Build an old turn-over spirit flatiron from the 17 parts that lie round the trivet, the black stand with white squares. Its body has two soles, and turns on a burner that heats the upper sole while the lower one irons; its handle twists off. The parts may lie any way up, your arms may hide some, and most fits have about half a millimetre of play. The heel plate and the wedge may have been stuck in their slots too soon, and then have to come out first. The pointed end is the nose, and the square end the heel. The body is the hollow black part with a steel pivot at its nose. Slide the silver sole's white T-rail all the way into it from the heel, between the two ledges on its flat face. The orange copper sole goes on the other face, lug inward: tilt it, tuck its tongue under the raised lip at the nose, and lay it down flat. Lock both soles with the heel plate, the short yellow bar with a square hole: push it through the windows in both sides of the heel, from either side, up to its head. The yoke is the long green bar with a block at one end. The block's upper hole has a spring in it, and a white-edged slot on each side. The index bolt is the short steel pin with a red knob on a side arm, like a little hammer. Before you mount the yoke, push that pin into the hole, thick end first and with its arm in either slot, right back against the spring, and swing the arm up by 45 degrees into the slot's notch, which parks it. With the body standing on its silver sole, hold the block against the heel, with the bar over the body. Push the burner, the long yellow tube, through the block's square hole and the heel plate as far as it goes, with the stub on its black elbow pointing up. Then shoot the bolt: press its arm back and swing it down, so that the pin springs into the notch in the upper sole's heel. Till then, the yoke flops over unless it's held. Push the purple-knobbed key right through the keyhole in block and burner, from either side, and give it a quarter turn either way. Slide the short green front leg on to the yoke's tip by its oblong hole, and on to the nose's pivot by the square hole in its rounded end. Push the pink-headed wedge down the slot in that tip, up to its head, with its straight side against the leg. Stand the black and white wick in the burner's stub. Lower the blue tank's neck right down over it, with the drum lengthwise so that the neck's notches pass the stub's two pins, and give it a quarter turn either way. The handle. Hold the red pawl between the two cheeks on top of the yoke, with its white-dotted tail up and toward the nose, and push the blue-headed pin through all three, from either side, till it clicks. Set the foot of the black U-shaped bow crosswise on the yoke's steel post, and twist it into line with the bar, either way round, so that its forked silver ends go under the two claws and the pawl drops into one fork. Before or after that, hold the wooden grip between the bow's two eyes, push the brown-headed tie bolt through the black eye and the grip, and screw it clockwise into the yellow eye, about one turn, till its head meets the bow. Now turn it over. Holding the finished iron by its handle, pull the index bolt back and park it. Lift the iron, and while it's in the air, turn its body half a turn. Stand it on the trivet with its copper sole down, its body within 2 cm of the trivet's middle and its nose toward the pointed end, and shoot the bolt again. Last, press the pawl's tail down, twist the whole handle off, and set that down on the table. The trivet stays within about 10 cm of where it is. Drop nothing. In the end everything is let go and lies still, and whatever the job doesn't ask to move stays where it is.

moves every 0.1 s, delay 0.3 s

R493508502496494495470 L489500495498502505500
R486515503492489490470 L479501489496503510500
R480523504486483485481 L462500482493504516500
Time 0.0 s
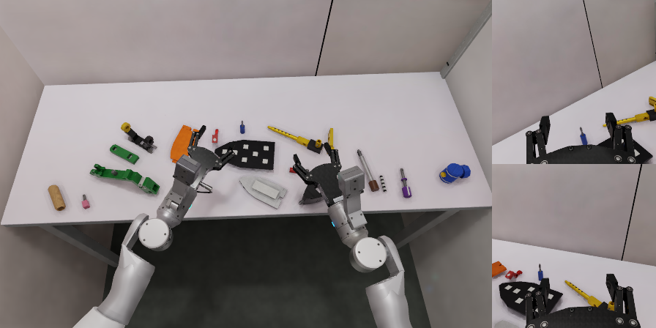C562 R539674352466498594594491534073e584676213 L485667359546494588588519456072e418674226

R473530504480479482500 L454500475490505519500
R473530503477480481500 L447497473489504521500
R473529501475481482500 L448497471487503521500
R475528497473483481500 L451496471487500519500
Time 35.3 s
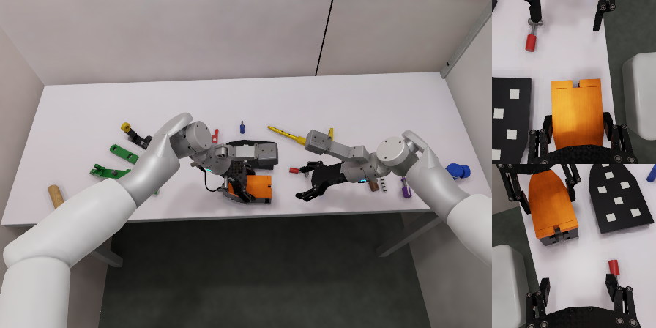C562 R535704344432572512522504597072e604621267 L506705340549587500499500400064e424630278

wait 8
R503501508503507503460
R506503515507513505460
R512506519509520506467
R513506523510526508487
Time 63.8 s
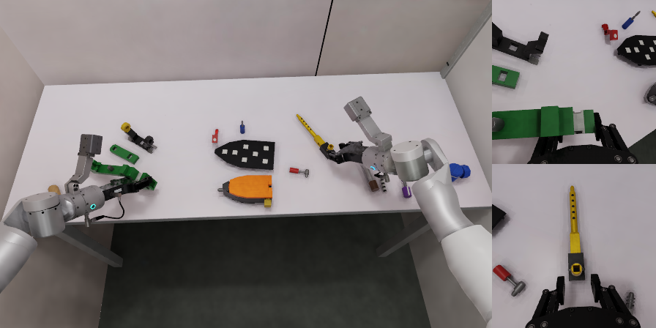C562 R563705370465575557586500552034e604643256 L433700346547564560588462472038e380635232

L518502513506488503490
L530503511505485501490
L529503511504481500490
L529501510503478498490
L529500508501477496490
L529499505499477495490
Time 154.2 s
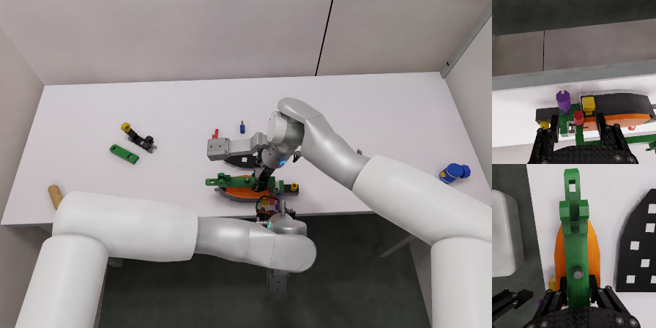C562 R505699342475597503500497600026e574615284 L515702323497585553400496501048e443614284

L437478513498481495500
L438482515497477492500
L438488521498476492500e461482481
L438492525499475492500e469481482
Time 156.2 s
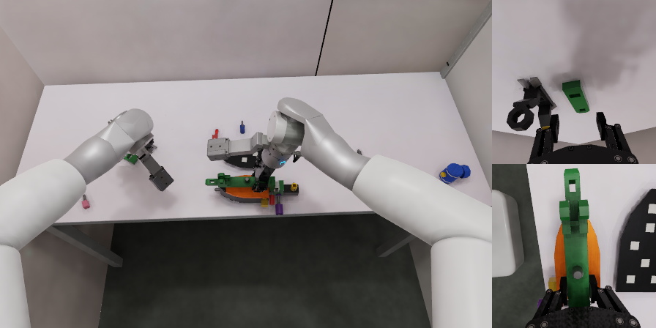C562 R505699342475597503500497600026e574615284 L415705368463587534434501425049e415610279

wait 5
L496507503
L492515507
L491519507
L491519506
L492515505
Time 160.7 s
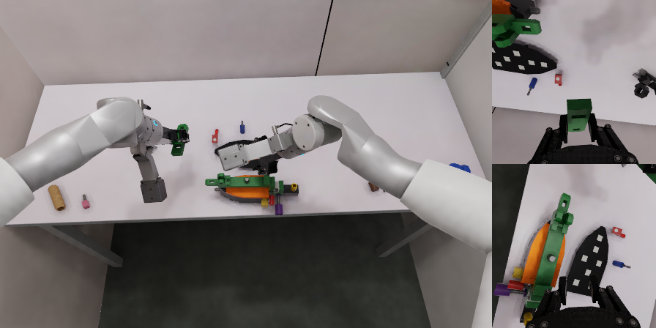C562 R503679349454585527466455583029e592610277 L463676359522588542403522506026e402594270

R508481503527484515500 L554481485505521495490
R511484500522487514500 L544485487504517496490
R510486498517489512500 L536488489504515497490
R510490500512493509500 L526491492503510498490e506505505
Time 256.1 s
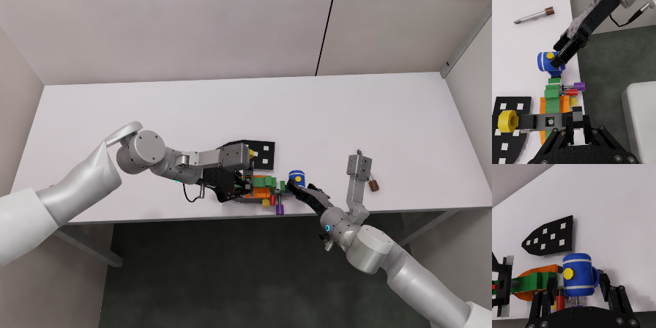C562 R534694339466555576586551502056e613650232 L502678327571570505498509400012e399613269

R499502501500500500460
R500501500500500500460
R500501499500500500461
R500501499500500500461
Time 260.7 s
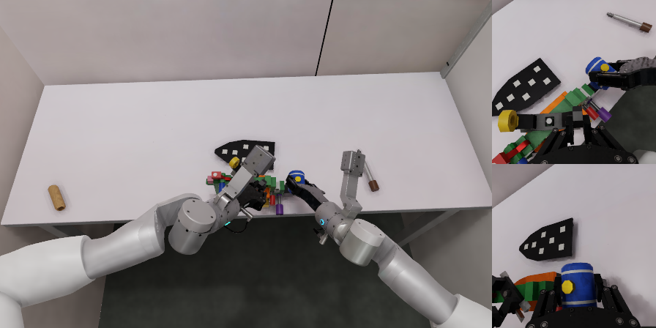C562 R532697343466555577586551502040e610653235 L510683332546566559576505436012e404636266

L505501504500485498490
L505501504500485499490
L504501504499485499490
L504500505499485498490
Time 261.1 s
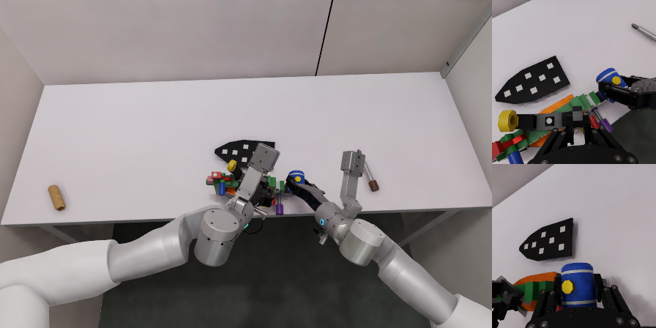C562 R532697343466555577586551502040e610653235 L512682334532565569589504455012e413642268

L504501505500485498490
L503501505500485499490
L503501505499485499490
L499499507501488502490e532413535
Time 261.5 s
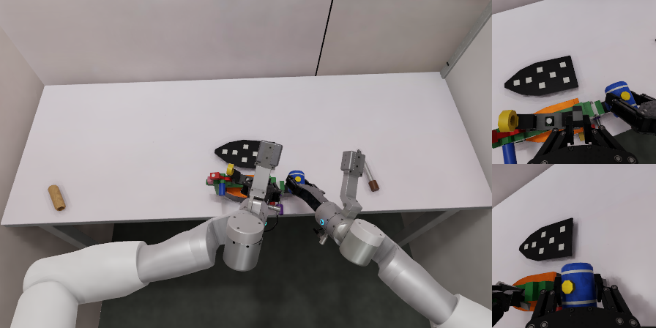C562 R532697343466555577586551501040e610653235 L513682337517565574597502476012e424643272

L499499507502491503490e532446516
L499500504501495502490
L499500503
hold
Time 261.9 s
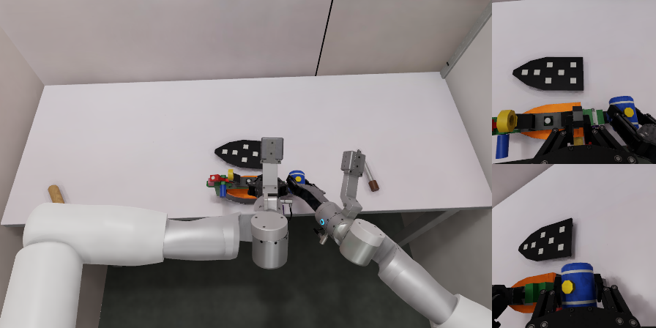C562 R532697343467555577586551501040e610653235 L513682338502565576600499498012e434621283

hold
hold
hold
R499500500500500500515 L500501500500500501514
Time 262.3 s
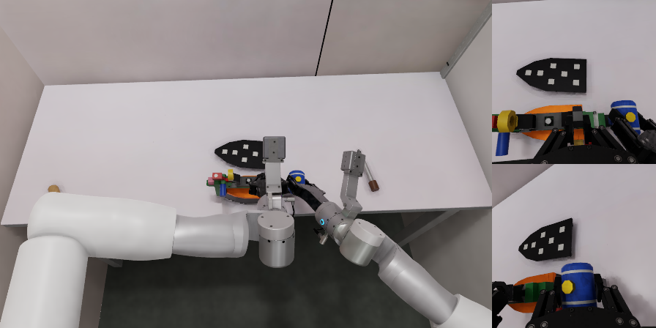C562 R532697343467555577586551501040e610653235 L513682339500565576600500501012e437616284

R499500500500500500515 L500501500500500501511
R499500500500500500513 L500500499500500500508
R501497502
R501497502
R501497502
R502497502
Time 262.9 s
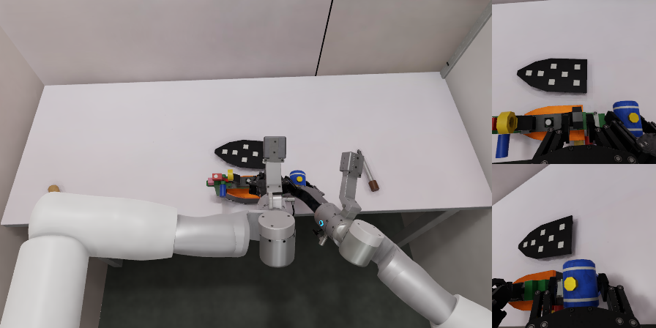C562 R532698342466555576586551501053e610653234 L513683339499565576600501501022e438615284

R502497502
R501498502
R505491493 L500492491
R510484483 L500485482
R515477483502493495483 L492482480499501498518
R517475485502487490483 L481485480498500496518
R529477494500483483489 L463496483495495493511e461486492
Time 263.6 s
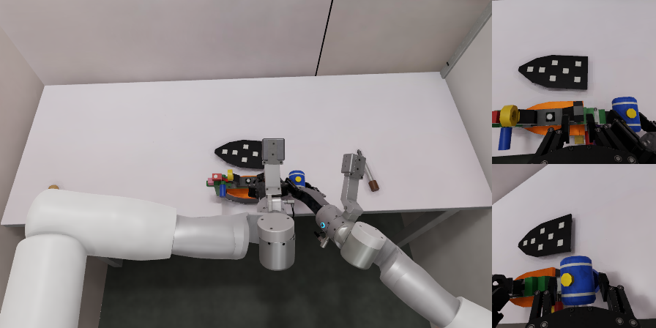C562 R533696339466556576586551501053e612650233 L513681336499566575600500502022e437612284

R536481499498480479500 L452502486493493491500e449492487
R550494511493486480500 L442508491494490491500
R558508517488491481500 L440512494496488492500
R560516521485496484500 L439516496497487494500
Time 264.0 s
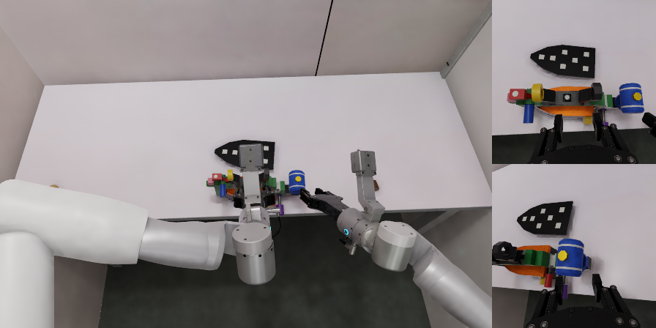C562 R541690332461565566592534520037e620639231 L503677329502570572600492506039e427605282

R558518522484500486500 L439518497498487495500
R553517520485503488500 L439518498499487497500
R547515518487504490500 L439519498500487498500
R541512515489504491500 L440518499501488499500
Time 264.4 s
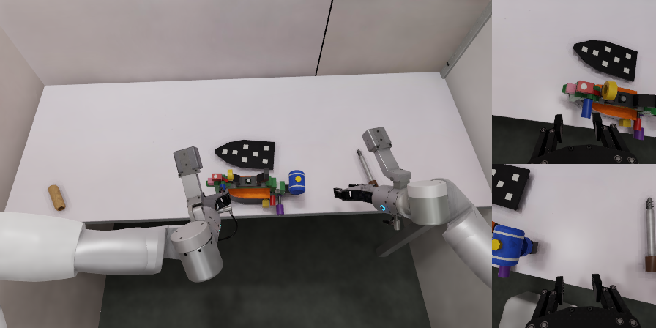C562 R564696336474586545595515528037e620633238 L478682327498573568595481523039e405606274

R536510513490504491500e493471530 L439519498501488500500
R528505511493503492500 L439518498502489501500
R522502510496502493500 L438518498503490503500
R510500506498501497500 L437518498503491504500
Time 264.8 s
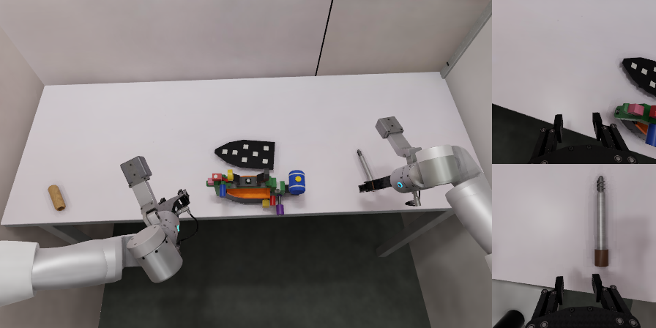C562 R583704340488596526597506522037e616632249 L453688328487572568589478540039e391608262

R503498504 L437518498503491505500
R500497503e502487502 L436517498504493507500
R499497502e502485502 L437517498503495508500
R504496503 L436517496502495509500
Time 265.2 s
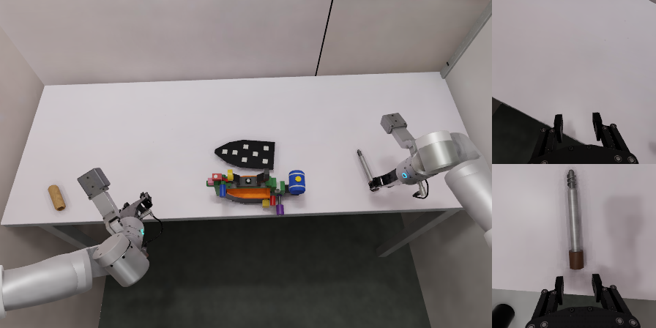C562 R590706342496598520598500519037e614624256 L428695328475568569584479550039e383610251

R501496503 L437516497503497510500e490510476
R500497503 L439517498502499511500e492511478
R500497503e501488502 L440518497501499511500
R500497503e501486502 L450514499501500509500
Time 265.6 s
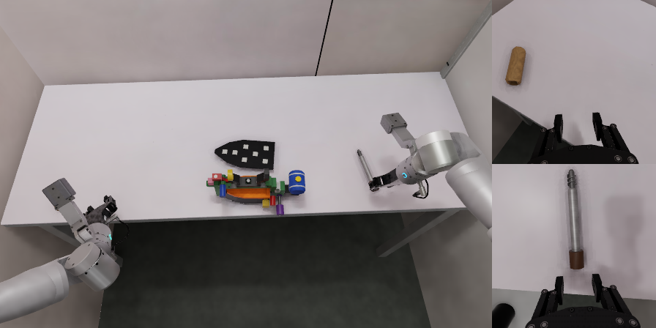C562 R590706342496598520598500519037e614621257 L403700329464559572583485554039e378612242

R503496503 L458512499500501508500
R501497503 L470509500500501506500
R500498502 L478507499499501505500
R500497502e501491501 L489504499
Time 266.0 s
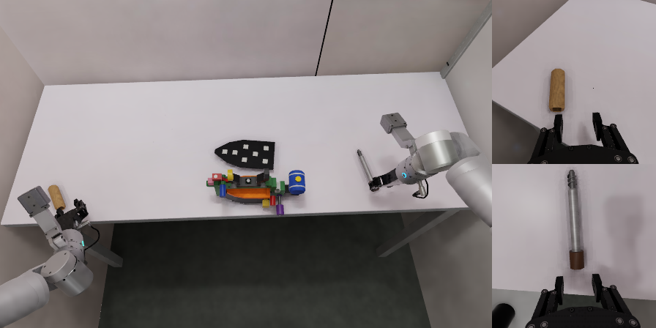C562 R590706342496598520598500519037e614618257 L382705329456552574584495554039e376614236

R500497502e501491501 L495502499
R500496503
R499497503
R499498503
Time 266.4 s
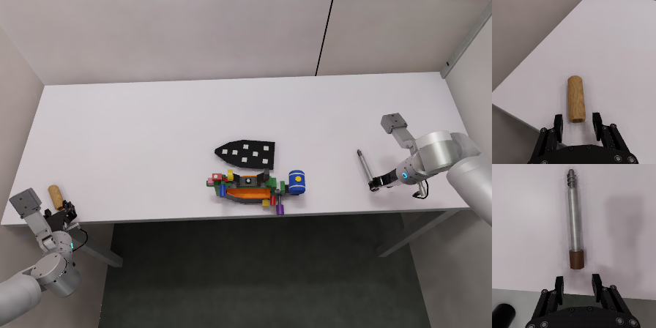C562 R590706342496598520598500519037e614617258 L374707329454549574585500553039e376615235

R499498503
R499498503
R499498503
R499497503
R500498502
R500498502
R500498501
hold
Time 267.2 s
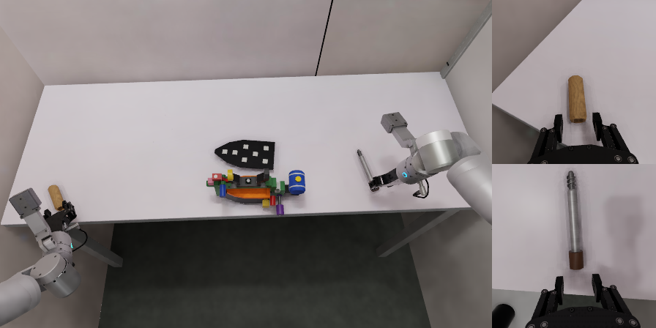C562 R590706342496598520598500519037e614616258 L374707329454550574585500552039e376615236

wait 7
R499509502 L497505506
R499518504501499500500 L493509513
R499523503 L491509517
R500523502 L491508517
R500520502 L493507513
R501517501e494499507 L494506511
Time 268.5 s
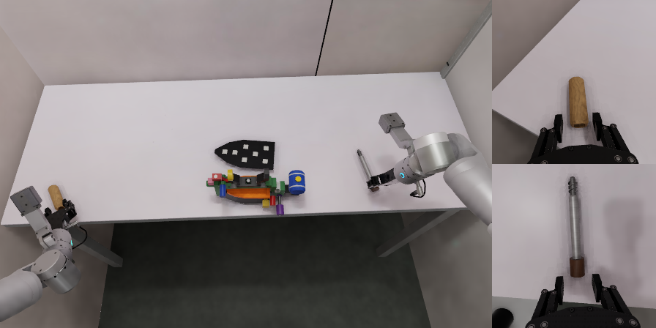C562 R589709344496597522598500520037e613617259 L372710332454550574585500552039e377616238

R501510500500500500464e497496505 L497503506501499500460
R502503500500500500464 L500500503501499500460
R501500499500500500478 L501500501500500499474
R501500499500500500481 L501500501500500500476e499503497
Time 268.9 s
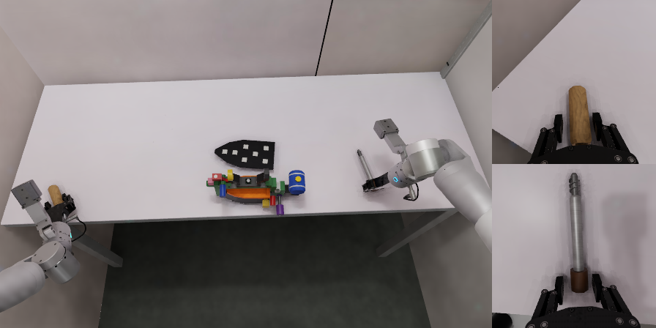C562 R589716345495597522598500520030e610619261 L369713337454550574585500553032e378618242

R501501500500500500480 L501500501500500500476
R500501500500500500480 L501500500500500499476
hold
hold
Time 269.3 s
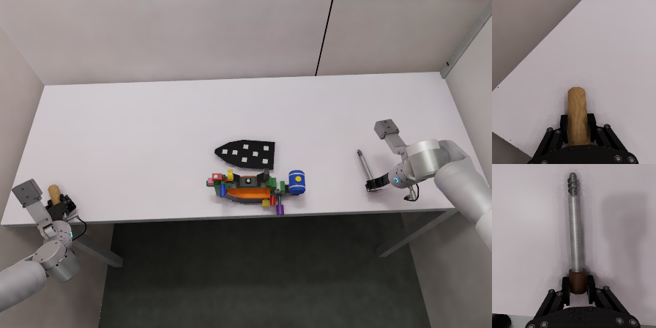C562 R589716345495597522598500520021e610618262 L369713337454549574585500553025e379619242

hold
hold
hold
hold
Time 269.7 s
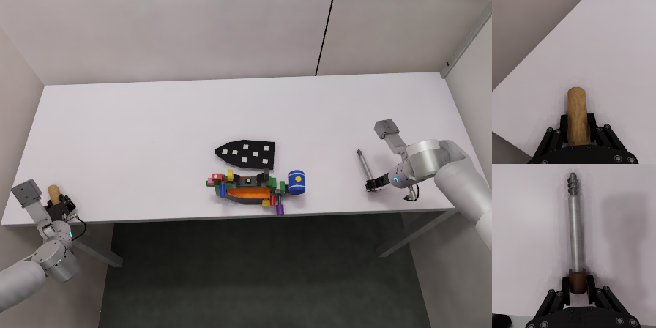C562 R589716345495597522598500520021e610618261 L369713337454550574585500553025e378618241

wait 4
R500491500 L500491500
R501481500 L500481500
R500478501 L499479501
R499482502 L499482502
R498490501 L499490501
R499495501e499493502 L499495501
R499498500e499494502
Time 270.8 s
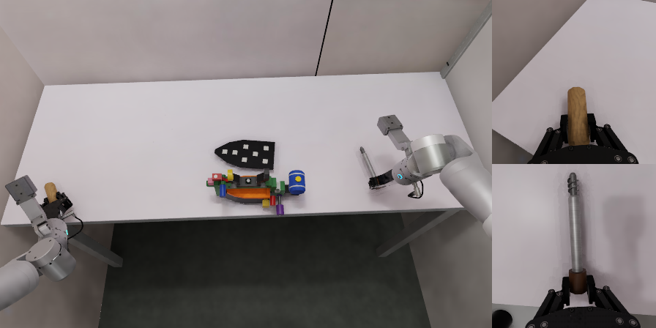C562 R590711345496598522598500520021e611616261 L369707337455550574585500553025e377616238

hold
R498499500
hold
hold
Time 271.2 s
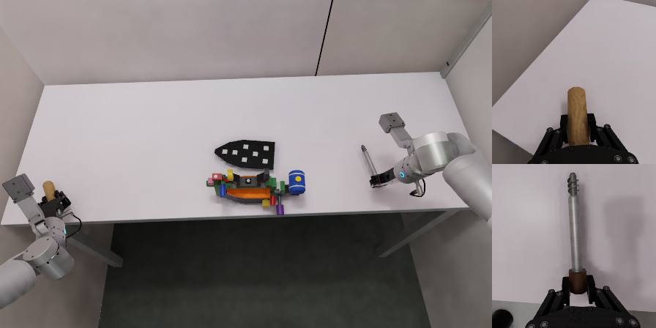C562 R590709345496597522598500519021e612614260 L369706337455550574585499553025e376615237

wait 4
R490493501502494503490 L514495503502505501490
R480487502504488507490 L527490505504511501490
R473480502506482509490 L545486506505517500490
R471477501507479509490 L555481506506520501490
R468474499508475508490 L562478506507522501490
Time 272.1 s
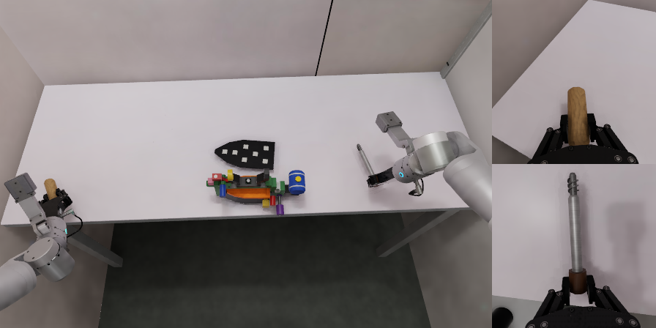C562 R586707345490597523596503526021e612613260 L373704338458547577588499548025e376615236

R468474498508471506490 L562478505508523502490
R469474496507468503490 L561478504508523503490
R470475495507467500490 L561478503507523503490e499503495
R472477495506467496490 L561477503508523504490e499503496
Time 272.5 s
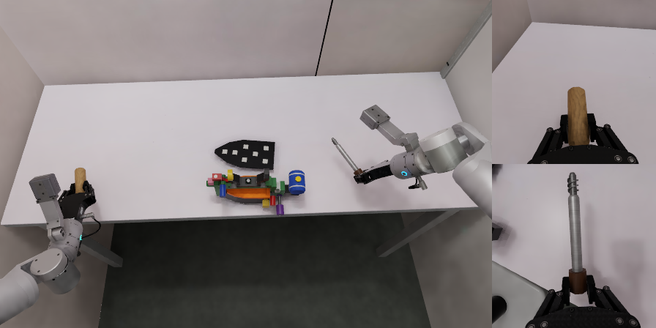C562 R573698346469591526581510558021e614608258 L396695341483538591598499519025e375614233

R475480494506467493490 L560478501508523505490
R480485495505470492490 L561478500508524507490
R485489495504474490490 L562476501509524508490
R489493497503479490490 L562476501510524509490
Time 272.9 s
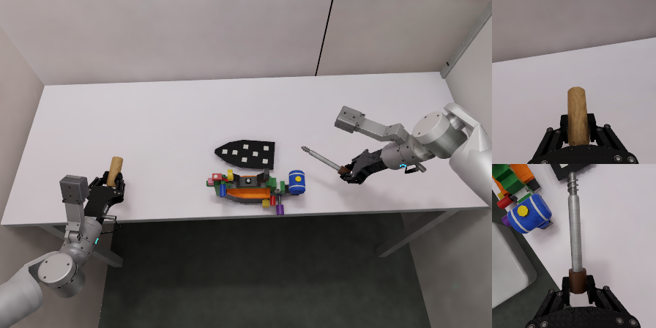C562 R560688343460590517543502590021e611602261 L422685343514526596599505485025e375614232

R489495498502482491490 L562477500511524511490
R490498499501488493490 L561478499512524513490
R489498500501493495490 L562478498512525514490e507503518
R494499500501497497490 L563481498513526516490e510503521
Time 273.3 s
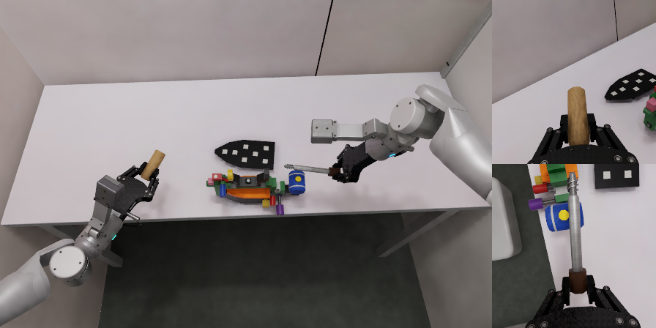C562 R553684341468594507507495600021e605597266 L448675342545517588585522453025e376614236

L562485498514525518490
L561493497515525520490
L559497497515525521490
L548506498512521519490
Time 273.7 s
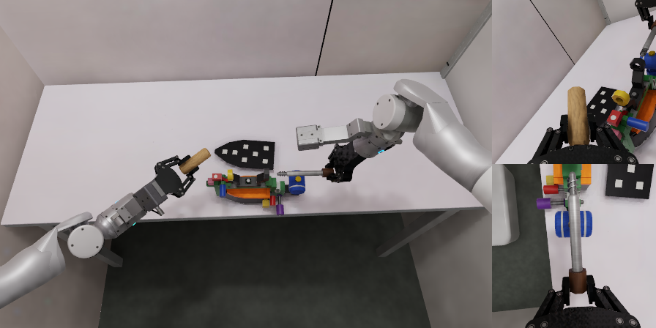C562 R550683341473596505497494600021e602595269 L475667340571515568554550432025e380614245

L539511499509517516490
L523516500505510511490e515504518
L512515501503505506490e510507510
L504511501500502502490
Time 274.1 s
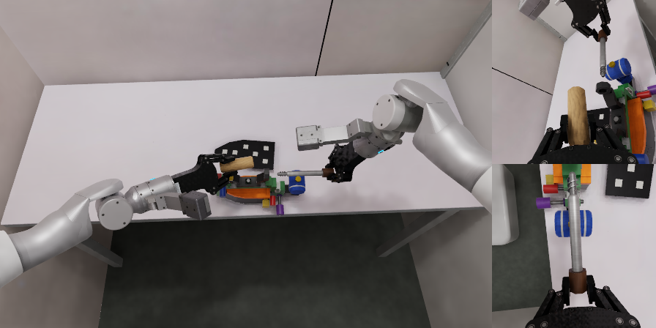C562 R550683341473596506497493600021e602595269 L497668337585527545513573433025e388612258

L502505499
L500503499
L501502499
L501502499
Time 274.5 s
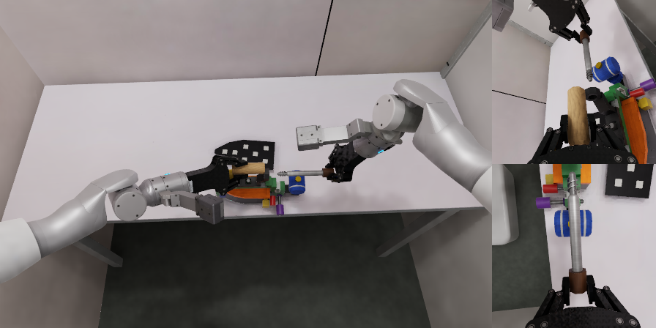C562 R550683341473596506497493600021e602595269 L502672338586532540502576436025e392613262

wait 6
L499504501501499501490
L499508501
L500506500
hold
hold
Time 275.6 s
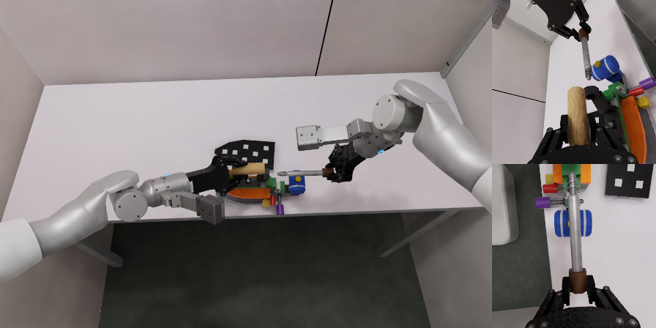C562 R550683341473596506497493600021e602595269 L502674338585532541502577436025e392614263

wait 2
L500501500
L500504500501499500490
L500506500
L500507499
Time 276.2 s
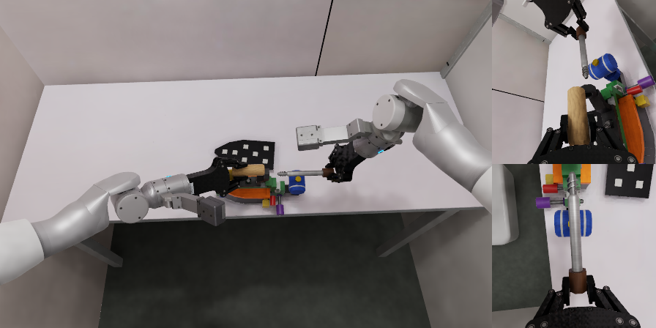C562 R550683341473596506497493600021e602595269 L502675338585532541502577436025e392614263

L500504499
hold
hold
hold
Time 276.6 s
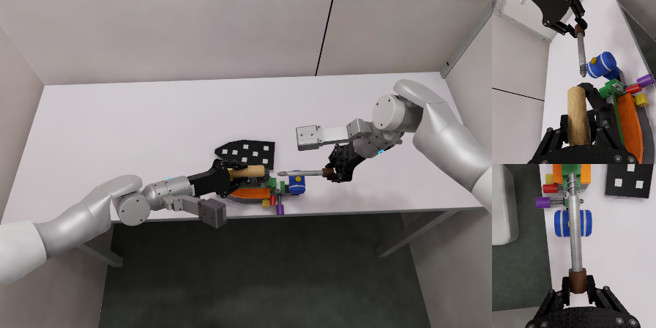C562 R550683341473596506497493600021e602595269 L502677338585532542503577436025e393615263

L500505500501500501490
L500509500
L500511501
L500511501
L500507501
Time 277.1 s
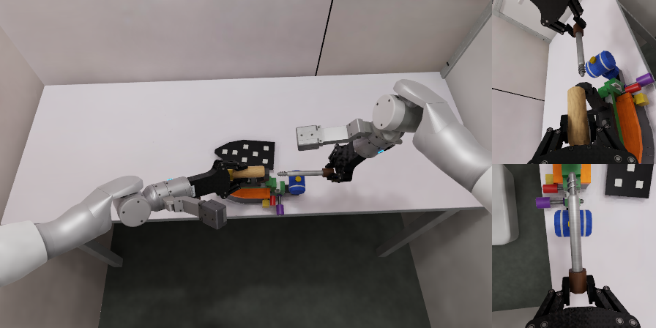C562 R550683341473596506497493600021e602595269 L502678338585532542502578437025e393616263

L500503500
hold
hold
R496500500
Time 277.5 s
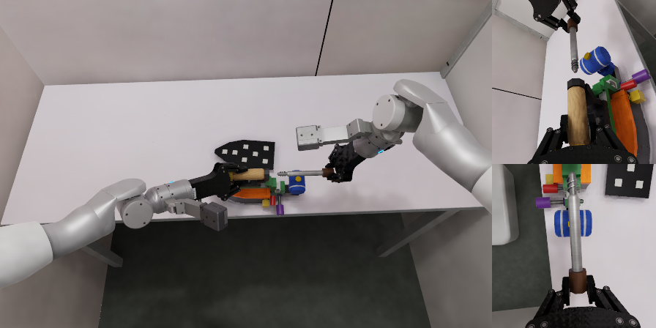C562 R550683341473596506497493600021e602595269 L502681338585532542502578437025e394617264

R491500500 L500500500500501499490
R487500499
R487500499
R492500499
R496500499
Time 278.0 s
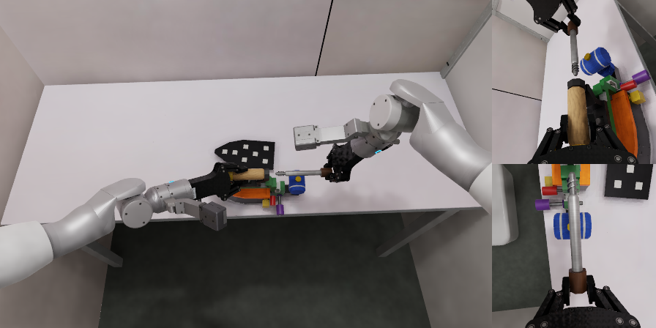C562 R548683341474596506498493600021e601595269 L502681338585532542502578437025e394617264

hold
hold
hold
hold
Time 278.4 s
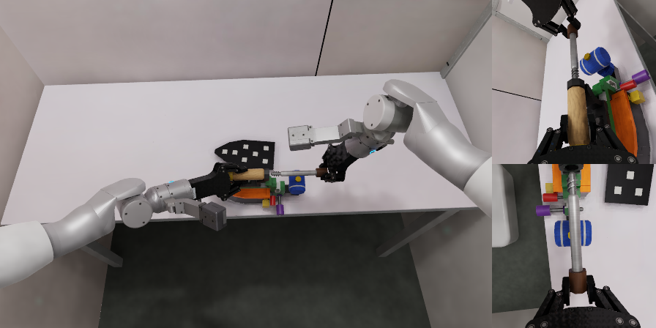C562 R546683341474596506497493600021e600595270 L502681338585532542502578437025e394617264

R499500500507501500490
R498500501514501500490
R498499498516499501490
R498499498517499501490
R499499498518500501490
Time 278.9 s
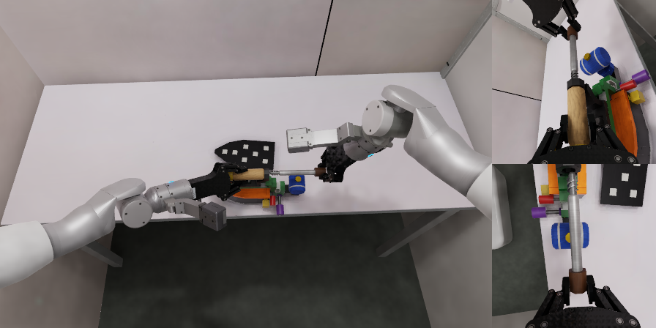C562 R545684342474596513498486599021e602595268 L502681338585532542502578437025e394617264

R499499498518500501490
R499500497517499501490
R499501497517499500490
R499502496517500500490
